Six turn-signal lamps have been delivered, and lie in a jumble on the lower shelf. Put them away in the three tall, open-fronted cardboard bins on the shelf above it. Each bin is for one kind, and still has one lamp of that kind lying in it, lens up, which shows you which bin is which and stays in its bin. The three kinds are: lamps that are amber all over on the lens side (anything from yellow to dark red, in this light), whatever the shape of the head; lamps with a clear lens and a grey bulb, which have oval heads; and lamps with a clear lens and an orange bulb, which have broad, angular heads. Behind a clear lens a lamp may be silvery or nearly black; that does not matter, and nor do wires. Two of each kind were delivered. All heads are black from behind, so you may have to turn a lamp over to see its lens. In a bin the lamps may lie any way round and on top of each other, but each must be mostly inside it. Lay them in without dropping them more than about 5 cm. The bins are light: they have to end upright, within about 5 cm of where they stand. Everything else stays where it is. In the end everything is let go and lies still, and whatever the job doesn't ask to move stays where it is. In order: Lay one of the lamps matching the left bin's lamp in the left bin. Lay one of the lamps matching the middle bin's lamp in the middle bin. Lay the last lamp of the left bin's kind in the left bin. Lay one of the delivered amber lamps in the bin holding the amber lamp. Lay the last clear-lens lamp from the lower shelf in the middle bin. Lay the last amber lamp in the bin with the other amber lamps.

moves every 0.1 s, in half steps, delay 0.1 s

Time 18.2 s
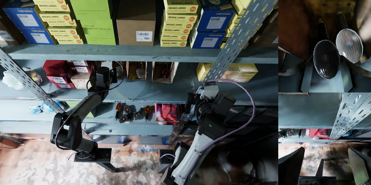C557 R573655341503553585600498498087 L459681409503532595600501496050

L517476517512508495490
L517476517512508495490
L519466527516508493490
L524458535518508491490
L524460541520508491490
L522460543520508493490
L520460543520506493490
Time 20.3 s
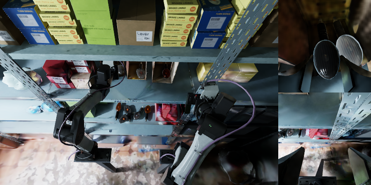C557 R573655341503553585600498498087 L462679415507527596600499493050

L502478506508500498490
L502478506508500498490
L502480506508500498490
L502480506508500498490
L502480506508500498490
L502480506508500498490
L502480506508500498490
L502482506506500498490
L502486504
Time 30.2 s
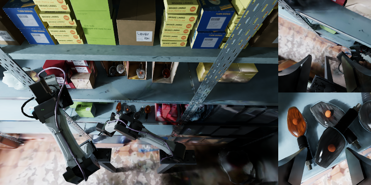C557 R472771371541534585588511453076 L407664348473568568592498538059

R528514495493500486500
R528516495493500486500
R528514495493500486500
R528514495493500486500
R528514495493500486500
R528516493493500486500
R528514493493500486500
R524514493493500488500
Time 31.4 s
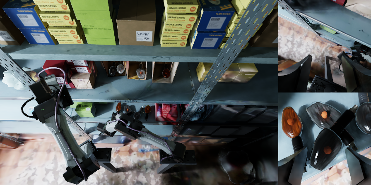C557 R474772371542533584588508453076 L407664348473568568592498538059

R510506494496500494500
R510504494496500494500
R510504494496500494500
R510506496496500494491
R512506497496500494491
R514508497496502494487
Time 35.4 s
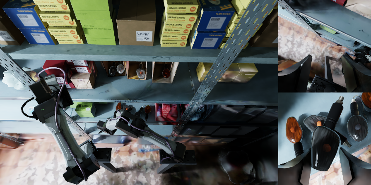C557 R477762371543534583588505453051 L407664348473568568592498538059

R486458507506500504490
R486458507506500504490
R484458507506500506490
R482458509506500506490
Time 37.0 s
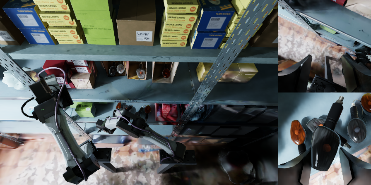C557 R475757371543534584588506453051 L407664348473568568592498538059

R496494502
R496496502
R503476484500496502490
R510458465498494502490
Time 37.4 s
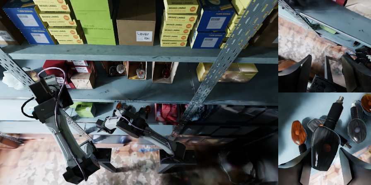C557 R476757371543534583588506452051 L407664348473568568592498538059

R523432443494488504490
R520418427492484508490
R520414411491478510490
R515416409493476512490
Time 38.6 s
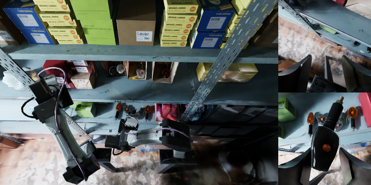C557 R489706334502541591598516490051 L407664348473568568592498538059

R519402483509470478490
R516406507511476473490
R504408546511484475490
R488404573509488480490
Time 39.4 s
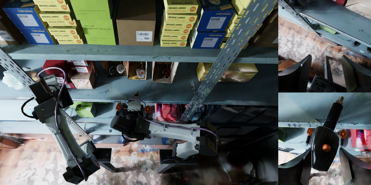C557 R496676353499536593600500501051 L407664348473568568592498538059

R451420635514484505490
R451428641514482505490
R447446645514482505490
R447458649514480507490
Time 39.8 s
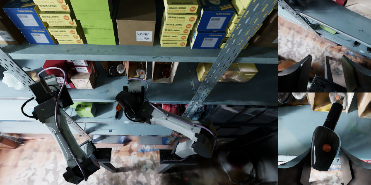C557 R498668371501534594600496500051 L407664348473568568592498538059

R448468653512480509490
R448472657513480511490
R449476649515480513490
R449484641515482515490
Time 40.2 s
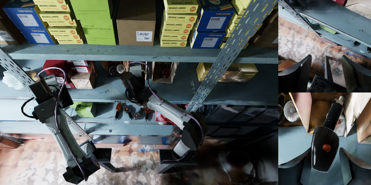C557 R500668393502535593600493500051 L407664348473568568592498538059

R452500615517484515490
R453512598517488515490
R459524566515490513490
R462528548513494511490
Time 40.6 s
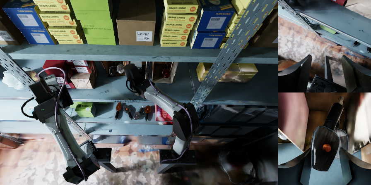C557 R500674404502537593600492501051 L407664348473568568592498538059

R464512538515494513490
R466508532515494513490
R466508532513494511490
R467508530513494511490
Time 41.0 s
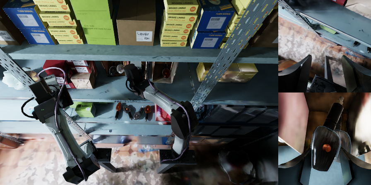C557 R500674405502536593600493501051 L407664348473568568592498538059

R467506530513494511490
R467506530513494511490
R467506530513494511490
R467508530513494511490
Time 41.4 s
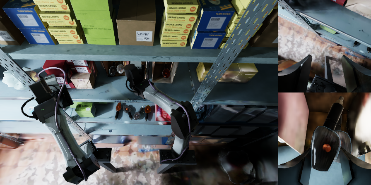C557 R500674405502536593600494501051 L407664348473568568592498538059

R467508530511494511490
R467508528510494509490
R467508530510494509490
R467508528510494509490
R467506528510494509490
R467506528510494509490
R467506528510494509490
R467506528510494509490
R469506528511494511490
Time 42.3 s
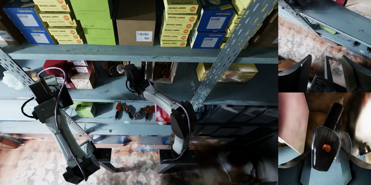C557 R499674406502535594600494501051 L407664348473568568592498538059

R471506525510494509490
R475506519508494508490
R479506515506494508490
R481506515506494508490
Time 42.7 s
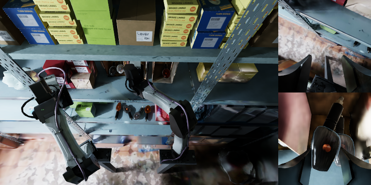C557 R498674407501533594600495501051 L407664348473568568592498538059

R481506513504494506490
R481506513504494506490
R481506513504494506490
R481506513504494506490
R479510515504494506490
R479514515504494506490
R483516513
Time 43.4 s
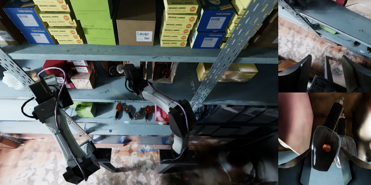C557 R496675409499531595600497503051 L407664348473568568592498538059

R485520511500498502490
R490518508498498500514
R492518504498498500511
R494516502496498498510
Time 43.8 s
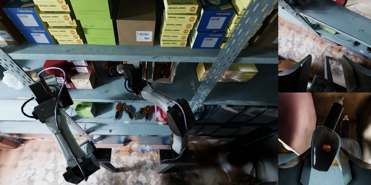C557 R495675410497530595600498503062 L407664348473568568592498538059

R498516502
R498516500
R498516500
R498516500
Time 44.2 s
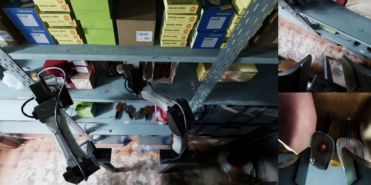C557 R495675410497530595600498504062 L407664348473568568592498538059

R498516500
R498506502
R496494502
R498482498
R501472490
R505454472
R508436456
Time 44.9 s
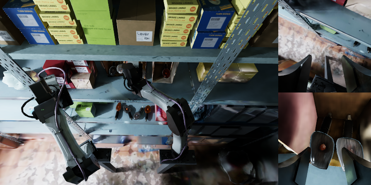C557 R495675410498533594600496504062 L407664348473568568592498538059

R510430425
R515428399504502504500
R512438371508504508500
R513458355506508508500
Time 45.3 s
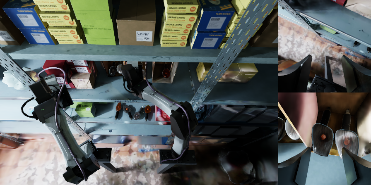C557 R494670395495534594600495507062 L407664348473568568592498538059

R515484351506512506500
R515500355506514506500
R521516361506516506500
R523524367508518506500
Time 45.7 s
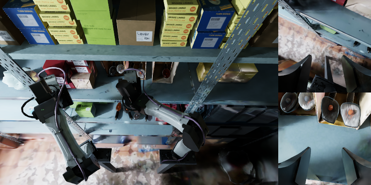C557 R491674375494535593599493509062 L407664348473568568592498538059

R528538378510518507500
R528550388512518507500
R532570416510520509500
R529580440511522511500
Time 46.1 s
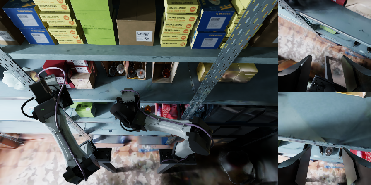C557 R491688354496535594599492507062 L407664348473568568592498538059

R529596471511524511500
R521614487509524512500
R514622501509524514500
R504616510509522518500
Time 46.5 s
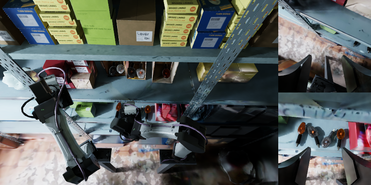C557 R495711351506537593599488498062 L407664348473568568592498538059

R499608520511522521500
R499606528511522523500
R502606538513524521500
R504604548515526521500
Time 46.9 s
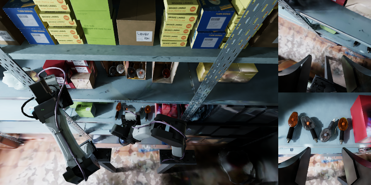C557 R495731353512538592599488492062 L407664348473568568592498538059

R505598560515526519500
R501590568517526519500
R492568575519524521500
R486554573521522519500
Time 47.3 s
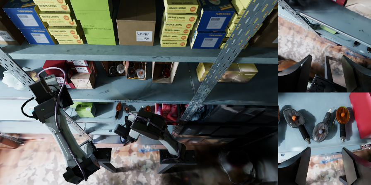C557 R499753360523539589597488481062 L407664348473568568592498538059

R485532561523518515500
R489520551523514511500
R494498534518510507500
R497482522516508505500
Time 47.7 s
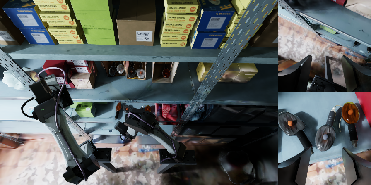C557 R498762367526536589596494474062 L407664348473568568592498538059

R497474516514506503500
R497474514514506501500
R499474512512506501500
R501476512512506499500
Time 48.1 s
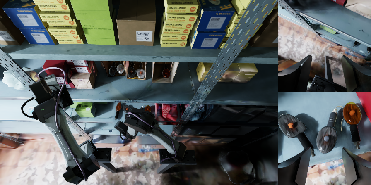C557 R498762368526536590596496474062 L407664348473568568592498538059

R502476510512506499500
R500476510512506499500
R500478510510506500500
R500478510510506500500
R502478510510506500500
R504480508510504500500
R504480508510504500500
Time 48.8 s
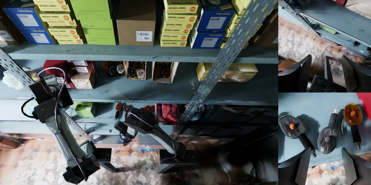C557 R498762368526535590596496474062 L407664348473568568592498538059

R504480508510506500500
R506480508510506498500
R508480506510506498500
R508480506510506498500
R508482508508506498500
R508482506508506498500
R508482506508506498500
R508482506508506498500
R506482506508506498500
R508482506508506498500
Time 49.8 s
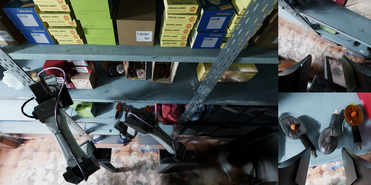C557 R497761368526534590596497473062 L407664348473568568592498538059

R506482506508504498500
R506484506508504498500
R506484506508504498500
R513500519506510498507
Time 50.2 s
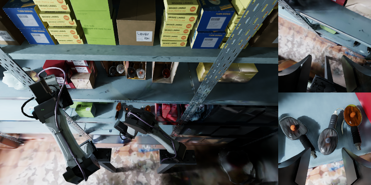C557 R498761369527534590596497473063 L407664348473568568592498538059

R522516535506518500507
R524538543504516500505
R526556541502512498500
R521552525
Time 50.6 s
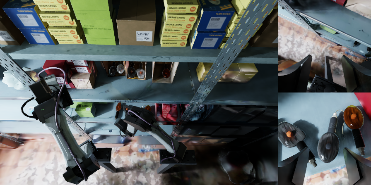C557 R501767374533534588594496466069 L407664348473568568592498538059

R503540522502500500500
R489514517504496504500
R483500513502496506500
R486500507500496504460
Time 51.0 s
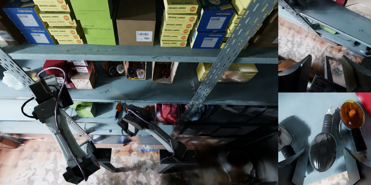C557 R503772376534533588594495466069 L407664348473568568592498538059

R490500504500498504460
R492498504502498504460
R492498504502498502460
R492498504502498502460
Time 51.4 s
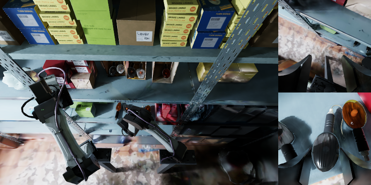C557 R502772376533534588594496466053 L407664348473568568592498538059

R494498504502500502460
R494498504
R494498504
R494482502
R496464502
R496440500
R496418498
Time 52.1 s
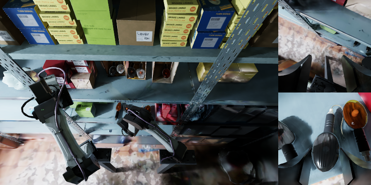C557 R503771375533534588594494467053 L407664348473568568592498538059

R492402502
R486398505504500506490
R492426502
R498454498
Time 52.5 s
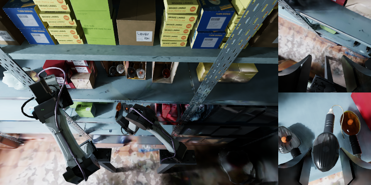C557 R501760376532534588594497467053 L407664348473568568592498538059

R502472496
R502476496
R500474498
R498472500
